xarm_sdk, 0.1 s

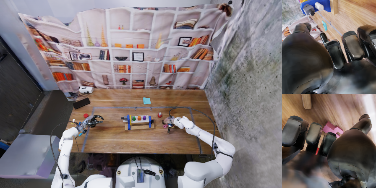R 520 -250 31, -26 15 -95, -94 -26 21, 91, tips 31 -115 241, 30 -226 240, 36 -146 143, 59 -145 137, 72 -151 119. L 523 336 187, -2 -98 -21, 82 10 -56, 28, tips -44 154 224, -43 193 222, -21 159 126, 2 160 127, 18 171 111. Camera -65 37 1289, 62 -3 -78, -2 -100 2
right.set_servo_cartesian([520.4, -250.3, 30.5, 167.5, 12.0, -77.0])
right.set_gripper_position(826)
right.move_thumb(31.2, -115.2, 241.4)
right.move_index(30.2, -226.0, 240.0)
right.move_middle(36.0, -145.8, 142.9)
right.move_ring(59.4, -145.4, 137.5)
right.move_little(71.8, -151.1, 118.6)
left.set_servo_cartesian([522.5, 335.7, 187.1, -110.7, 53.5, 161.8])
left.set_gripper_position(254)
left.move_thumb(-43.7, 153.8, 224.0)
left.move_index(-42.6, 192.8, 221.9)
left.move_middle(-20.7, 159.5, 126.4)
left.move_ring(1.8, 160.0, 126.6)
left.move_little(18.1, 171.4, 111.1)

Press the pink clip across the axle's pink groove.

right.set_servo_cartesian([520.0, -250.2, 21.9, 167.5, 11.9, -77.0])
right.set_gripper_position(850)
right.move_thumb(31.3, -115.6, 241.5)
right.move_index(30.5, -225.3, 240.2)
right.move_middle(35.9, -145.9, 142.7)
left.set_servo_cartesian([522.4, 335.7, 187.1, -110.5, 53.4, 161.9])
left.set_gripper_position(274)
left.move_thumb(-43.3, 154.7, 223.7)
left.move_index(-42.5, 192.5, 221.8)
